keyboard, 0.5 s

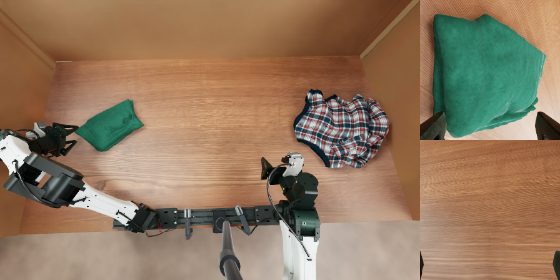R 239 771 181, -19 47 86, 97 22 10, 95. L -544 780 285, 32 74 59, 39 -68 63, 67. Camera 894, -1 95 32, 100 1 0

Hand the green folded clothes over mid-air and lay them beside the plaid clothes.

L> a12 f31 w2 k2 q1 l2 x1
